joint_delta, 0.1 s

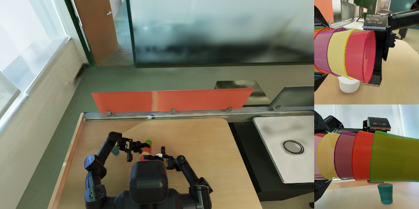R joints -13 -18 30 -71 -96 63 29, 357 54 211, 9 99 11, -10 12 -99, 76. L joints -48 26 -55 -47 -60 -72 -2, 451 24 196, -3 -89 -46, -13 46 -88, 76. Camera -94 -27 1415, 64 -3 -77, -4 -100 1

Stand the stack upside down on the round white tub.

R499499505496526488525487 L510512504471485515517487
